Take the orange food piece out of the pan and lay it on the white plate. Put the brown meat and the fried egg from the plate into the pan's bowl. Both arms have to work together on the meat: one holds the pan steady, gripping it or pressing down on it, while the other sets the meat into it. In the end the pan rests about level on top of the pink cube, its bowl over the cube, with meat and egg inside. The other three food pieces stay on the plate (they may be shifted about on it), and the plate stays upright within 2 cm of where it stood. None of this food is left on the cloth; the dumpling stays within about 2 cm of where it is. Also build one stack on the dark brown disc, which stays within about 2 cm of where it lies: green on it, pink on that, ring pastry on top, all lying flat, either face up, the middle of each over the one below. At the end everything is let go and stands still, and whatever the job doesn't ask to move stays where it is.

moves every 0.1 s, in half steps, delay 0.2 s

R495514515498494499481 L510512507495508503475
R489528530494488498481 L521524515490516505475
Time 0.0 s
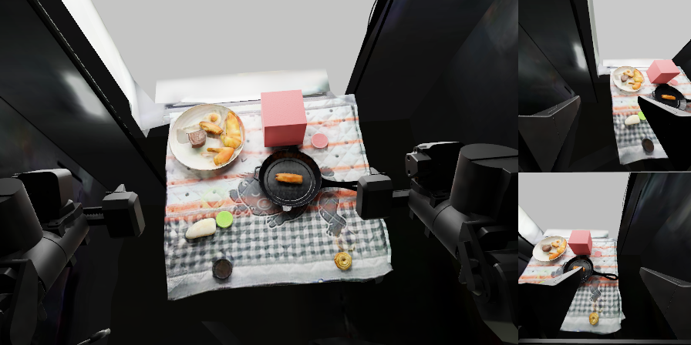C566 R556623305493564576599500510086 L433622297498563578600497506086

R482554553489478497492 L537544524482528511489
R474570572487470496508 L550556530476538516509
R471582583485466495500 L559568533476546518500
R470584585485466495500 L562570529476548518500
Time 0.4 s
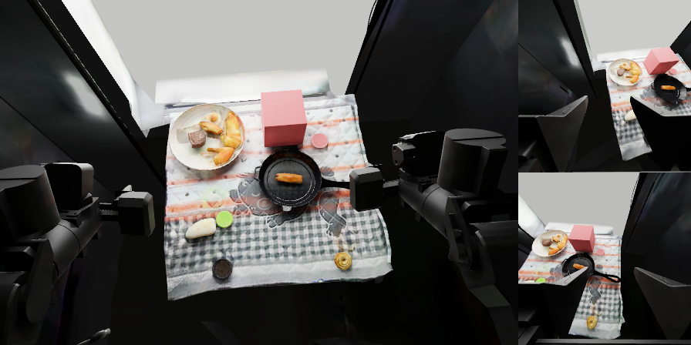C566 R554631313486569571598499520068 L438628301504570571600502493063

R470584585485466493500 L564574524476550518500
R472584586486466492500 L563574519476550516500
R470582585486464490500 L565576513477550514500
R470582585486464490500 L566578510478550512500
